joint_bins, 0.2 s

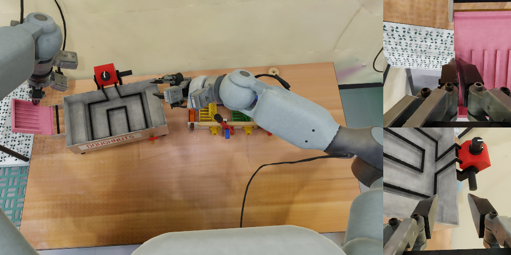R joints -5 58 -44 88 3 -3 -28, 570 116 166, 37 78 -50, 69 13 71, 37. L joints -50 -53 115 -68 -18 33 73, 540 482 166, -9 46 -88, -98 -18 1, 4. Camera 101 26 965, 38 -2 -92, -6 -100 0

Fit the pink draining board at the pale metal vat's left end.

128 128 128 128 128 128 128 96 129 128 128 128 127 129 127 0
